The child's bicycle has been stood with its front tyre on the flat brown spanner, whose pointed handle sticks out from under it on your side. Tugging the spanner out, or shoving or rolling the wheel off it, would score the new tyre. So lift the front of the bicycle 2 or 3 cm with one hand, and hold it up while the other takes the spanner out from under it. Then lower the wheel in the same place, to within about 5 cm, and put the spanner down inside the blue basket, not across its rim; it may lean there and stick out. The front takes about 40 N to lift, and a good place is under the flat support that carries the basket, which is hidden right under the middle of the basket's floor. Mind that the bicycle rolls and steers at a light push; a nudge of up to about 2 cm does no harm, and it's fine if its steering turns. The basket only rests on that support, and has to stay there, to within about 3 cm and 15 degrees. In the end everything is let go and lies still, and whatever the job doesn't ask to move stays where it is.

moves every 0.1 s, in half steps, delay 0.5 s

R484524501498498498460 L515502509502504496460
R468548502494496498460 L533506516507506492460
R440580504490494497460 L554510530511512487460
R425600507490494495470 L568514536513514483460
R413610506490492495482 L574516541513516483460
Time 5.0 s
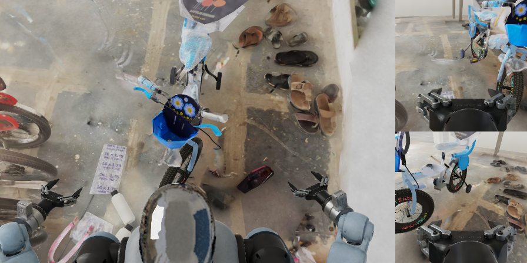C564 R605795343470559575592497540104e590755206 L382798338531557576594495466104e404759202

R415610507488492495491 L576514541513516481460e496526530
R417608507488492495500e508518525 L576514541513514481465
R420610505488492495500e506524528 L574516539513516483478
R420612503486490495500 L576514539513516483492
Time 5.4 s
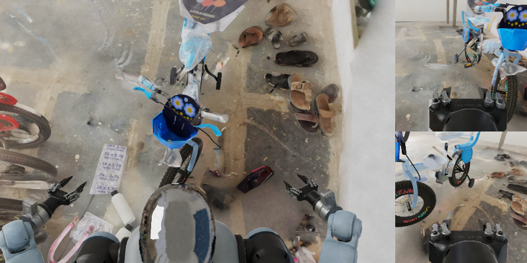C564 R598807344470564571591496542058e589756207 L389799341539550577591492460057e404762205

R422612505486492495500 L574516541513514481500
R421612507488492495500 L576514541513516481500
R420614505488492495500 L574516539513516481500
R420614505488494495500 L572514541515514483500
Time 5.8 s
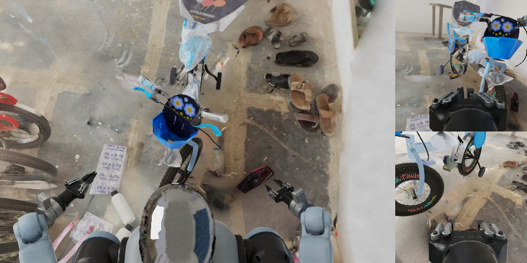C564 R582829345470570564588495547045e589761210 L405802349553537576585485449004e404767211

R422614505486494495500 L574516541513514483500
R422614505486492495500 L574514541513516481500
R424614505488492493500 L574514541513516481500
R422616503486494493500 L571518543513514483500
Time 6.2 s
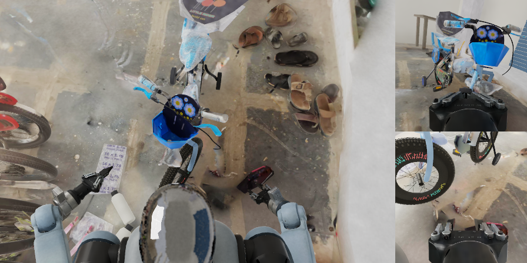C564 R566851346469577556585495553045e587768218 L420805357565523573576481438000e405775220

R420616503486494495500 L573516543513514483500
R426610505488492495500 L570514541513516481500e503520576
R430610504488492493500 L568514538511516483500e497516578
R438596502488494493500 L558518534509514487500
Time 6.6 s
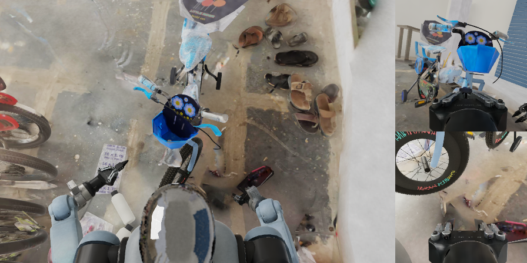C564 R551873348470583548582496557045e582778229 L434807364574507566566479428000e408782232

R444584500490496495500 L552512529509510487500
R460568501492496495500 L543510525507508488500
R466558500492496497500 L535508520505506492500e489498545
R476540502e493506542 L523506518504504494500e476492533
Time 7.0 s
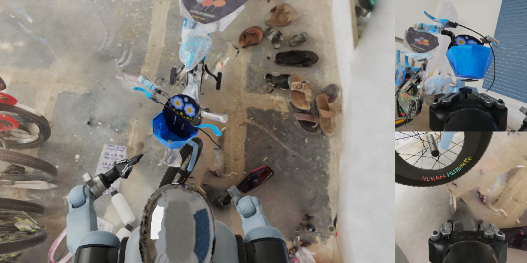C564 R535895349472587539579497562045e572787241 L449809372581491558555479419000e411788246

R484528499496498498500e504502532 L517510509
R496516496 L510506505
R500506500
hold
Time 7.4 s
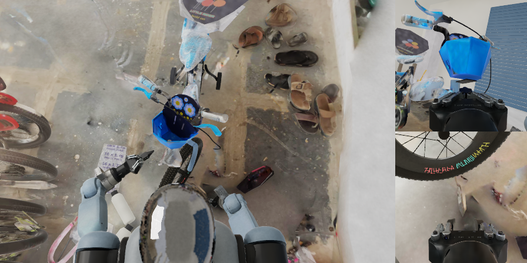C564 R525911350473591533576499564045e564791253 L459811377584480551548480414000e414790258

hold
hold
R498506504 L520498507500506496500
R493510510 L539496517500508494500
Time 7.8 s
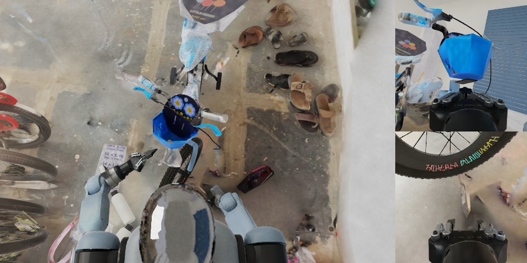C564 R522915350474591531576500565045e563792258 L461812378584479549546480413000e411789262

R487518517 L551492523501508492500
R483524521502496500500 L551496521501510492500e499496546
R485528521e497500550 L551498521501510492500e495494550
R487528519e497500552 L549500519500510496500
R491528519498496498500 L541500517498506496500
R487528519498496500500 L533498514
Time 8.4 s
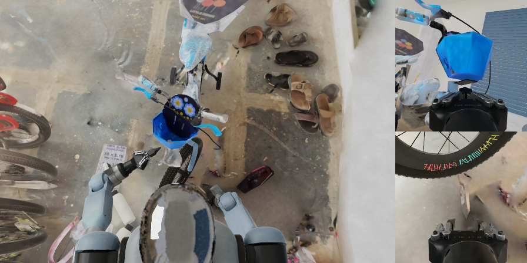C564 R521917351474592531576499565045e562793261 L466812381585476547542479412000e413790266

R481528519 L523498512e489494511
R485530517500496500500 L519494509e481492509
R487528517 L512490503
R491526517498496498500e478490561 L506482500
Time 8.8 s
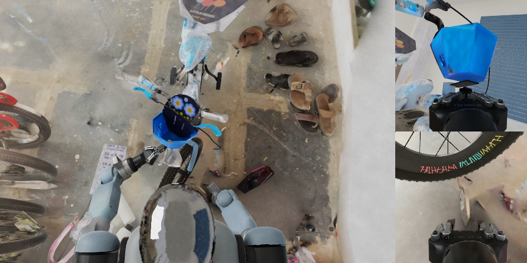C564 R518922356474591531575499567045e560793269 L476811385587472541536478409000e414789275

R491522513e480488557 L498480498
R493520512 L498484496
R496516504 L498478498e476492496
R498510502 L500472500e474490498
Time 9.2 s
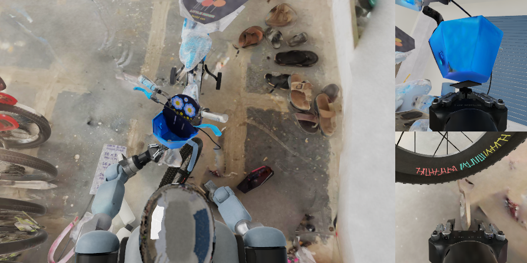C564 R515927360472591531573499568045e555792279 L481810387587471541535477409000e414789277

R500506502 L500474500
L502474502
L502474502506500496500
L502476502506500496500
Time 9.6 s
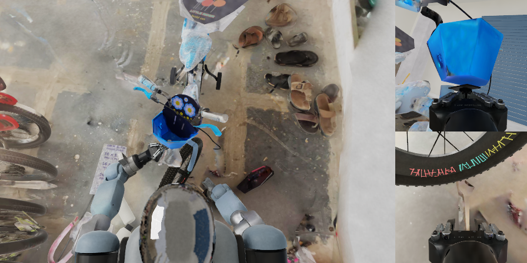C564 R513930363472591530572499570045e551791288 L481809387587472541535476410000e413788276

L502476502504500496500
L502476502
L502476502
L500478504
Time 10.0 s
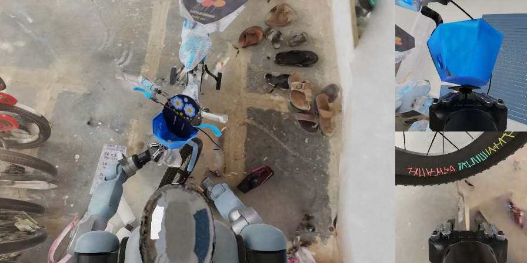C564 R513932363473592529572499569045e548790292 L481809387587474542536476410000e409787276

L500478504
L500480504
L500480504
L500480504
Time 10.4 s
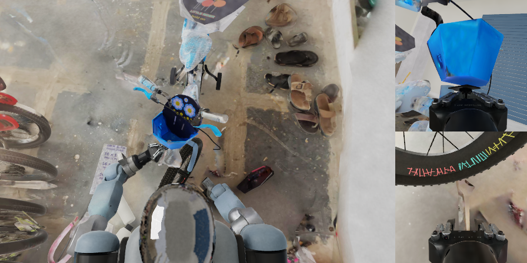C564 R512932363473592529572499570045e548790292 L481809386587474542536476410000e409787276

L500480504
L502480506
L502480506
L500480506
L500480506
L502480506
R502508498 L502480506
R502518496 L500480506
R509518491 L500480506
R517514483 L502480506
R521510483 L502480506
R519508483 L500480506
R517508485 L500480506
R515508483 L502480506
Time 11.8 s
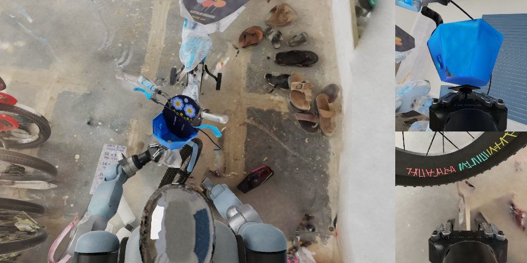C564 R512933364472591530572499570045e546789295 L481809386587474541536476410000e409787275

R519512479 L502480506
R524514475 L500480506
R521514477 L500480506
R521512477 L502480506
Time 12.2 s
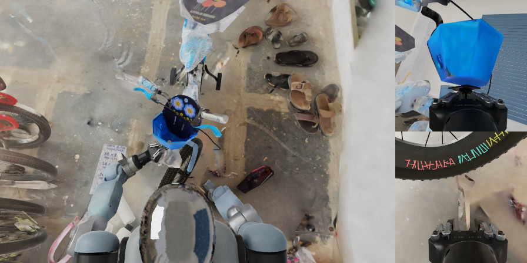C564 R514935362472591530572499570045e546789295 L481809386587474541536476410000e409787275

R521512477 L502480506
R520512477 L500480506
R519512479 L500480506
R519512479 L502480506
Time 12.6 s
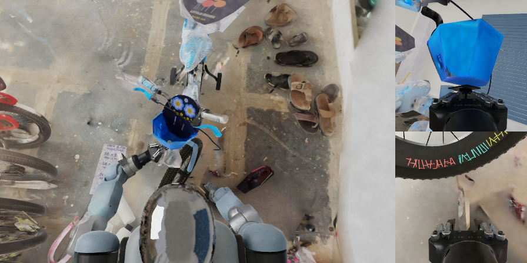C564 R515935361471591531571499570045e546789295 L481809386587474541536476410000e409787275

R519512479 L502480506
R519512479 L500480506
R519512479 L500480506
R519512479 L502480506
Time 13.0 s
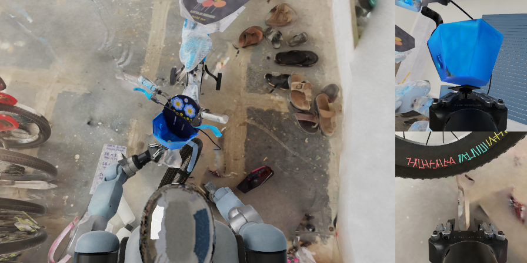C564 R515935361471591531571499570045e547789294 L481809386587474541536476410000e409787275

R519512479 L502480506
R519512479 L500480506
R519512479 L500480506
R515510481 L502480506
R513508485 L500480506
R509506489 L500480506
R505504490 L502480506
R502502494 L502480506
R498500496 L500480506
L500480506
L500480506
R504500496 L502480506
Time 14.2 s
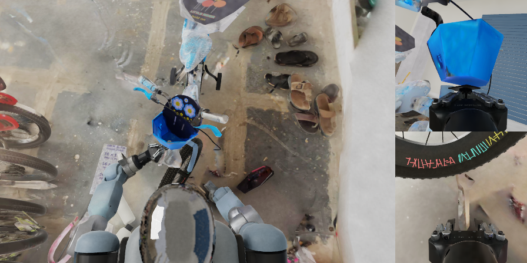C564 R515935361472591530572499570045e547789294 L481809386587474541536476410000e409787275

R504502496 L502480506
L500480506
L500480506
L500480506
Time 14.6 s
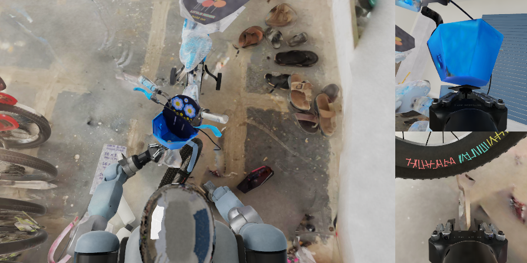C564 R515935361473591530572499570045e547789293 L481809386587474541536476410000e409787275

L502480506
L502480506
L500480506
L500480506
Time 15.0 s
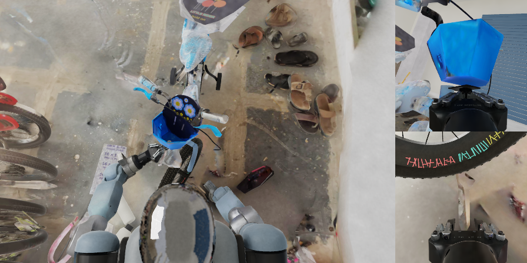C564 R515935361473592530572499570045e547789293 L481809386587474541536476410000e409787275

L502480506
L502480506
R500500498500498500463 L499474510
R500500498500498500463 L499470514
R500500498500500500473 L499460518
R500500498500500500483 L501452522506500498500
R500500500500500500483 L500444526508498499500
R500500500500500500483 L500438528508498497500
L502432528508500495500
